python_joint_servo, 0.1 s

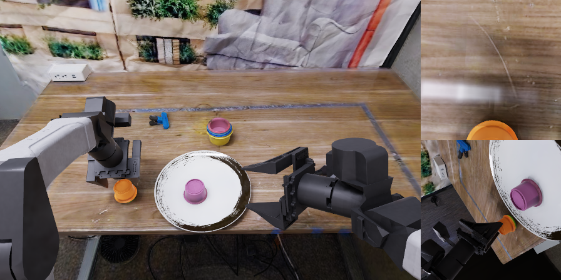R joints 17 67 42 -7 -29 94, 285 -35 202, 57 69 -45, -54 -11 -84, 74. L joints 3 110 84 -43 0 0, 403 272 56, 36 2 -93, 6 -100 0, 74. Camera 4 36 626, 70 0 -72, -2 -100 -2
right.servo_j([0.298, 1.167, 0.736, -0.116, -0.515, 1.636])
right.gripper.move(0.074)
left.servo_j([0.051, 1.929, 1.465, -0.744, -0.004, -0.006])
left.gripper.move(0.074)

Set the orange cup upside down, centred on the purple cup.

left.servo_j([0.049, 1.945, 1.468, -0.738, -0.012, 0.004])
left.gripper.move(0.068)
